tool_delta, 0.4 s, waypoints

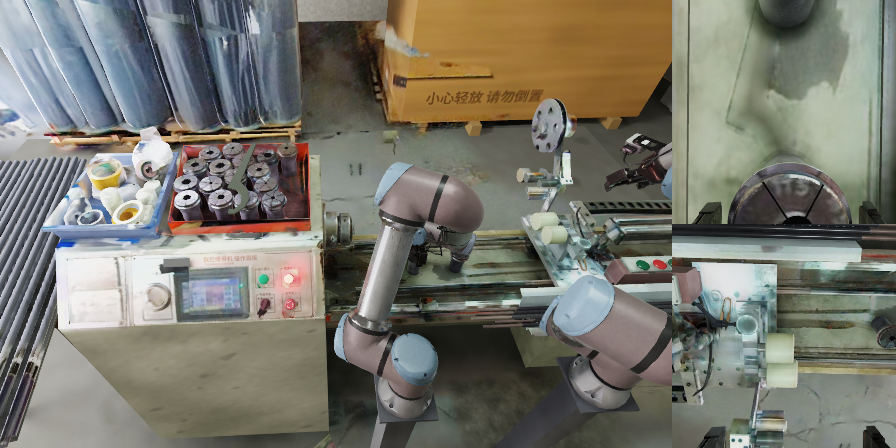R 800 705 838, -2 88 48, -100 1 -6, 87. L 322 1203 991, -1 100 0, 4 0 -100, 87. Camera 1288, 0 71 70, 100 0 0

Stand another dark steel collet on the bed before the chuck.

L500499462500500500501
